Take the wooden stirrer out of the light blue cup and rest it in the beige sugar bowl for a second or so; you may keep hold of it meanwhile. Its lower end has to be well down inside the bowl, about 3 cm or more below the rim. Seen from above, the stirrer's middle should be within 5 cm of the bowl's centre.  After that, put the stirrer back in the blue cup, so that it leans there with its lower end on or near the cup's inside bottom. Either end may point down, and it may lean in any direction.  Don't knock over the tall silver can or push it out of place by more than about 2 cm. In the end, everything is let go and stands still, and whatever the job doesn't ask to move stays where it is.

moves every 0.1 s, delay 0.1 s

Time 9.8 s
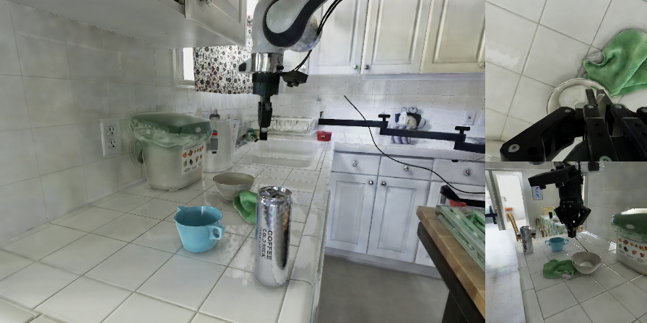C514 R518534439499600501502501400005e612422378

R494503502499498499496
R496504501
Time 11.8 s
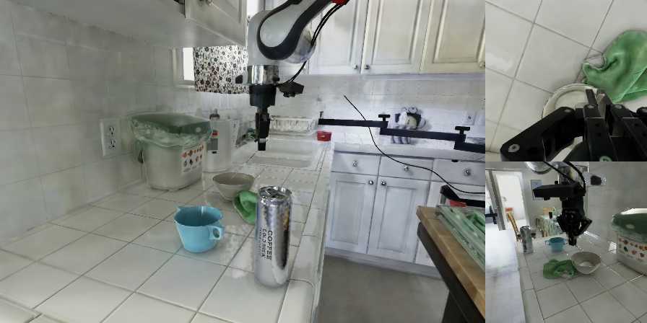C514 R518543439502600499504499400005e607425381

R495521504
R495519504
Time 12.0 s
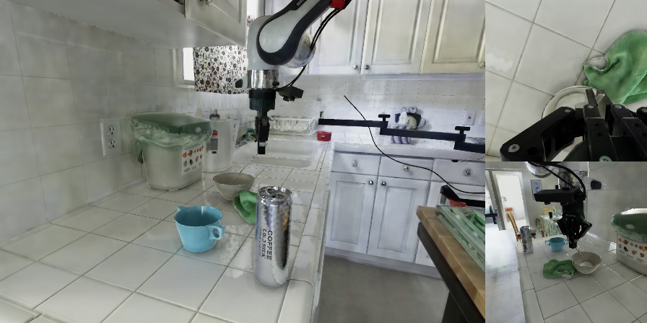C514 R518545439502600499504499400005e606426381

R495517504
R495516504
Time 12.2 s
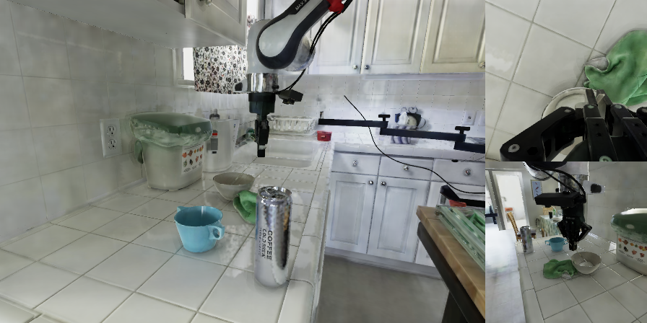C514 R518547439502600499504499400005e605426382

R495516504
R495516504
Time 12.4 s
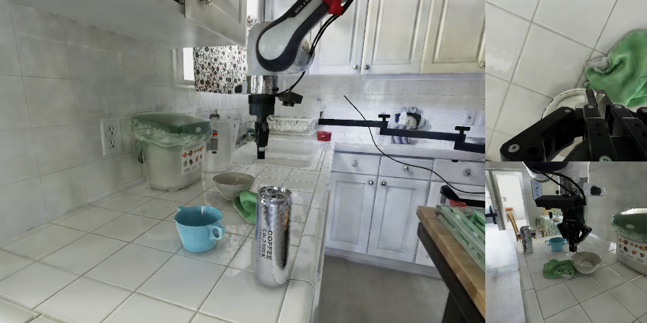C514 R517549439502600499504499400005e605427382

R496514504
R496511504
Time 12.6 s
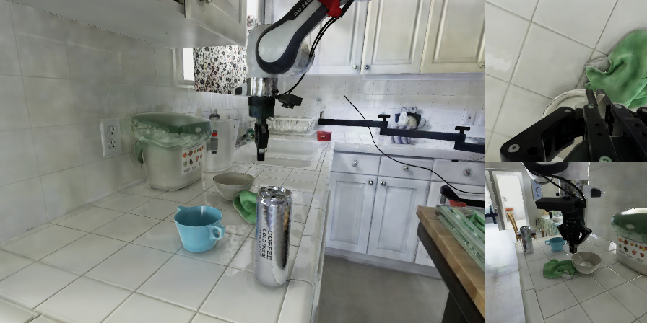C514 R517550439502600499504499400005e604427382

R496508504
R496507504
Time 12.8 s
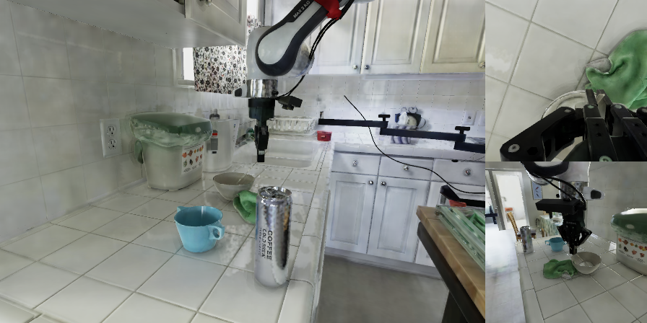C514 R517551439502600499504499400005e604427382

R496506504
R497506503
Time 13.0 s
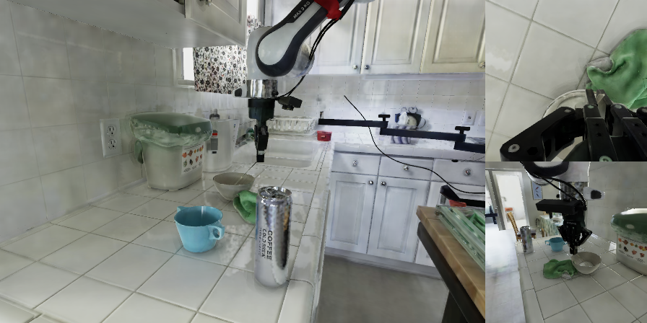C514 R517551439501600499504499400005e604427382

R498505502
R499502501
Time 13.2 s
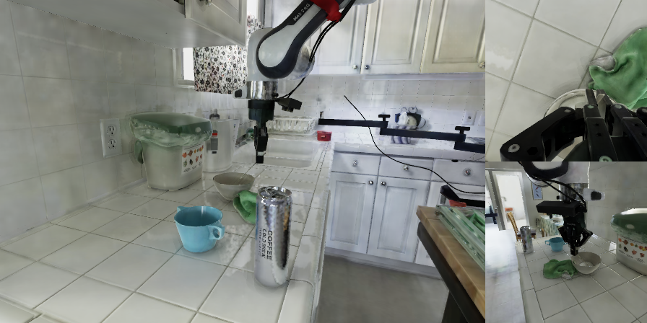C514 R517552440500600500504500400005e603428383

hold
hold
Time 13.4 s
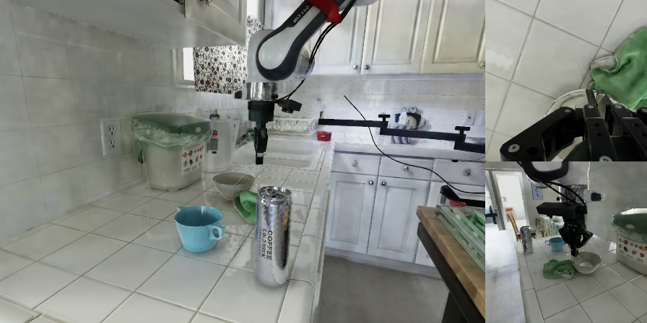C514 R516553440500600500504500400005e603428383

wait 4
R501487500
R502475500499499500496
R505455499499498501496
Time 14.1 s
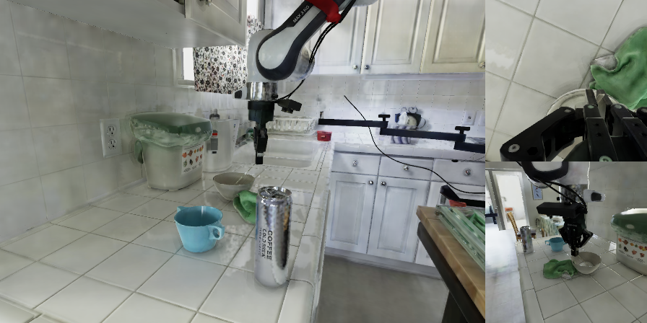C514 R516552440499600501504501400005e603427383

R508440497
R508434483499497500496
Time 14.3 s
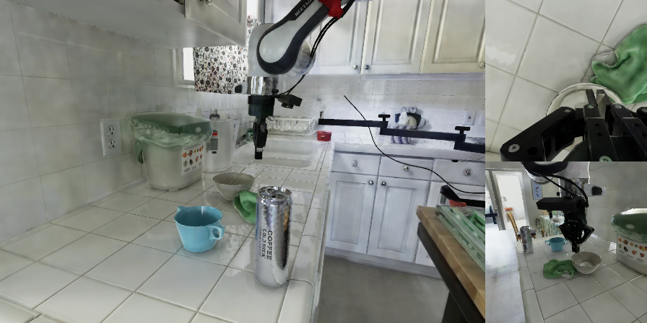C514 R516547441498600501505501400005e606426382

R507434470499495500496
R502454447499493501496
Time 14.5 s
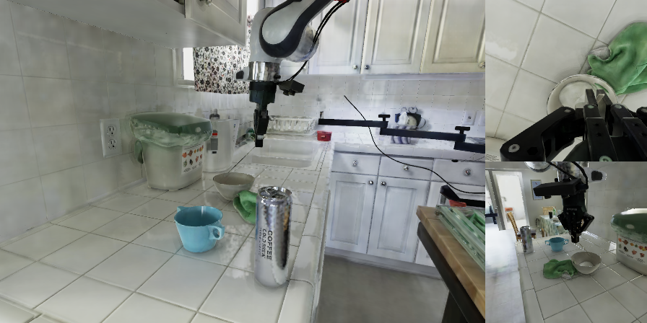C514 R515537439496600500506501400005e610423380

R498474428499491501496
R497493416499491501496
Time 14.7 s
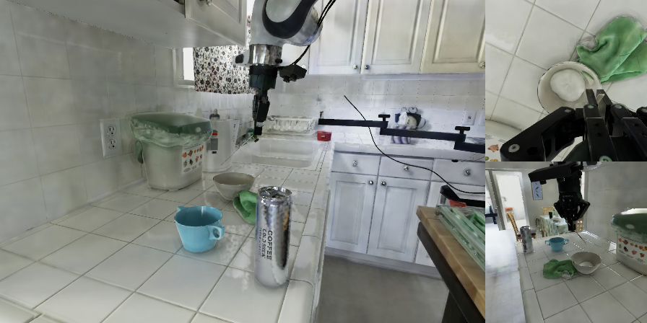C514 R514529432493600500511500401005e614420376

R497502411499492501496
R494505413499493503496
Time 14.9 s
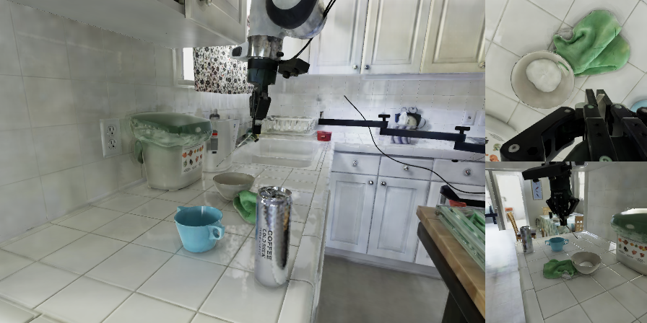C514 R512528419493600498517500402005e617419373

R493506416499494504496
R494509423500495504496
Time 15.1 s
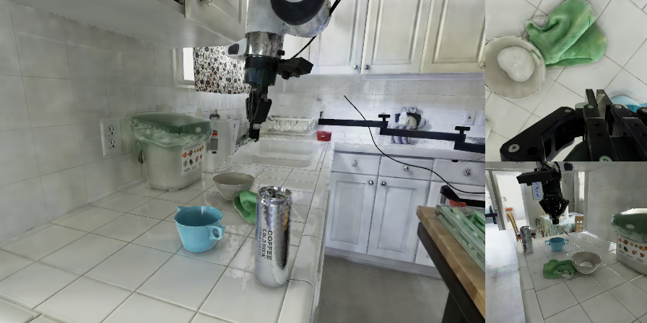C514 R509529406491600497523499403005e619418370

R494512429500495504496
R497520448500497503496
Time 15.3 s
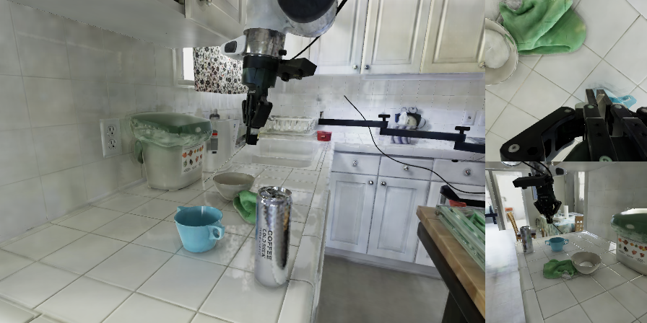C514 R507531393489599496528499404005e620417368

R499526466
R502520485
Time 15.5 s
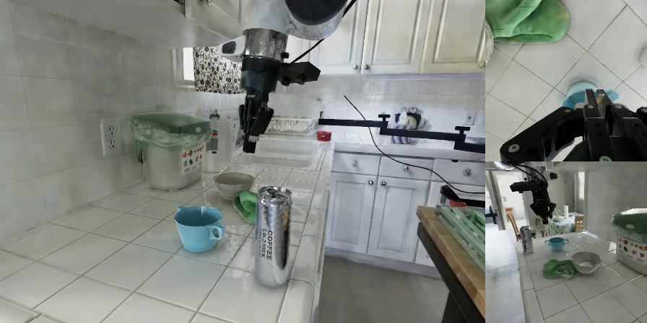C514 R506533384488599496531500405005e619417366

R501514496500503500496
R500507499500503500496
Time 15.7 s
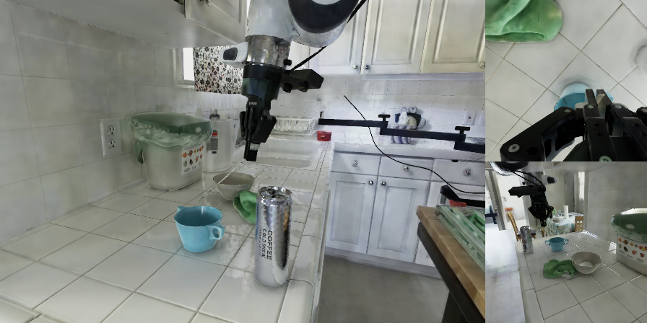C514 R507537382487599496532500405005e619417366

R499503499500503500496
R499501499500503500496
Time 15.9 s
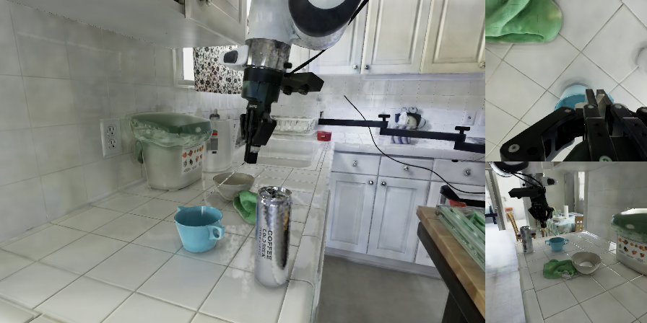C514 R507537382487599496532500405005e618417366

R499501499500503500496
hold
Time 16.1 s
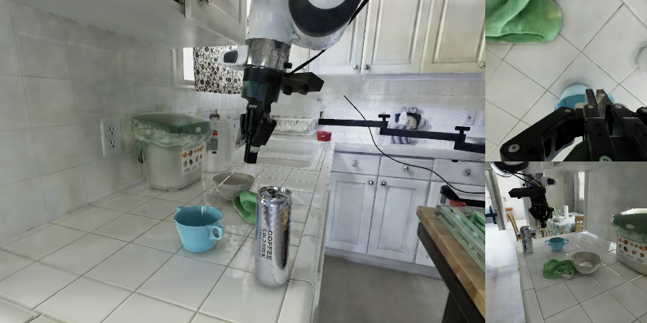C514 R506537382487599496531500405005e618417366

hold
hold
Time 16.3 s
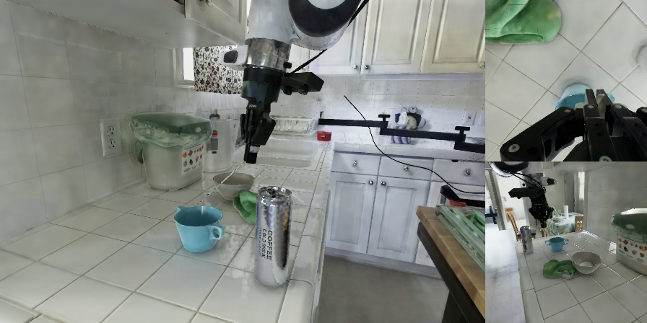C514 R506537382487599496530500405005e618417366

hold
hold
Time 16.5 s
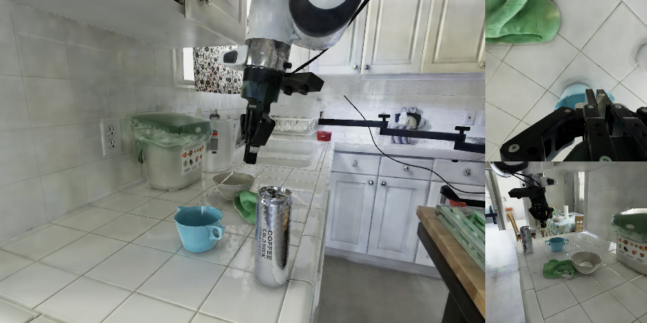C514 R506537382487599496529500404005e618418366

hold
hold
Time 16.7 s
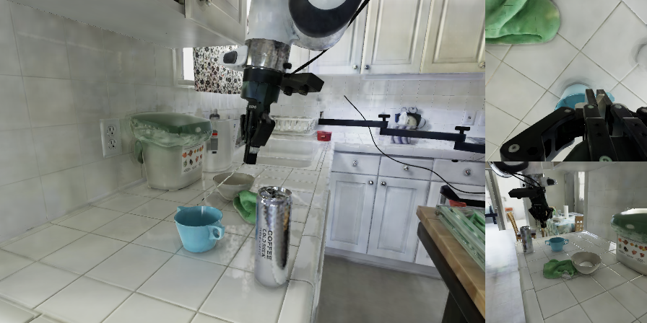C514 R506538382487599496529500404005e618418366

hold
R495514499
R491526498
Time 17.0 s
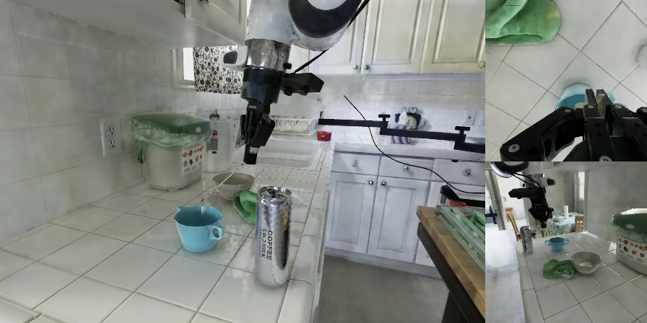C514 R506538382487599496529500404005e618418366

R488535497
R490530497
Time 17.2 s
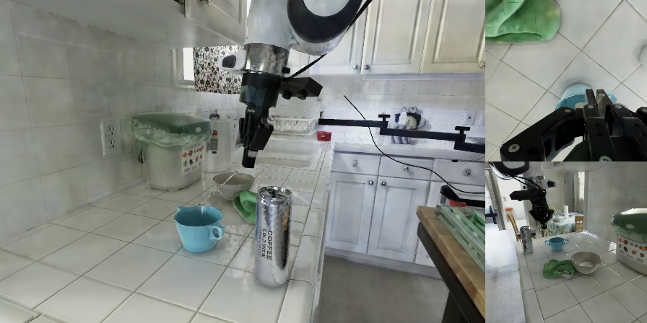C514 R505541381487599496529500404005e616418366

R490526498
R489520498
